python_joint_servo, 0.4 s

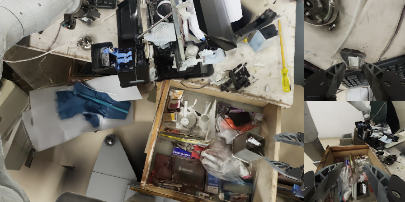R joints -92 17 44 -99 70 -41 57, 268 -307 134, 18 86 -47, 98 -21 1, 55. L joints 4 -55 32 -44 74 -39 2, 634 351 17, 43 1 -90, 14 99 8, 36. Camera 113 -19 786, 30 8 -95, 24 -97 0
right.servo_j([-1.608, 0.305, 0.765, -1.730, 1.230, -0.722, 0.995])
right.gripper.move(0.055)
left.servo_j([0.064, -0.955, 0.567, -0.762, 1.286, -0.678, 0.036])
left.gripper.move(0.036)

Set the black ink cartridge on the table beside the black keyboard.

left.servo_j([0.041, -0.931, 0.562, -0.809, 1.278, -0.685, 0.000])
left.gripper.move(0.061)
